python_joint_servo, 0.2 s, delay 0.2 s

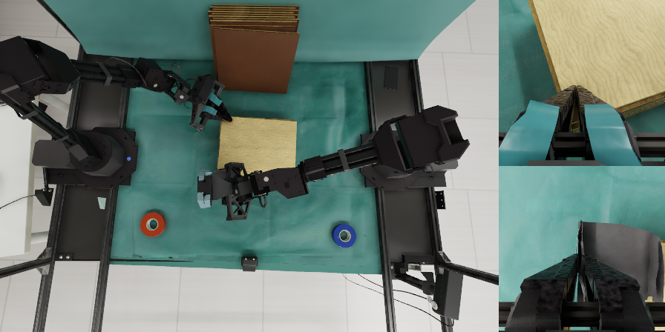R joints 13 27 -6 -4 43 13, -124 72 89, -7 44 -90, 100 6 -4, 3. L joints 38 12 41 86 -49 -43, 113 65 82, -34 -81 -49, -92 39 -1, 0. Camera -162 16 794, 17 -2 -98, 0 -100 2
right.servo_j([0.224, 0.465, -0.099, -0.064, 0.745, 0.224])
right.gripper.move(0.003)
left.servo_j([0.659, 0.202, 0.712, 1.495, -0.859, -0.752])
left.gripper.move(0.000)

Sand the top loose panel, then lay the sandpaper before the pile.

right.servo_j([0.483, 0.376, 0.058, -0.288, 0.715, 0.682])
right.gripper.move(0.000)
left.servo_j([0.654, 0.192, 0.714, 1.527, -0.842, -0.786])
left.gripper.move(0.001)
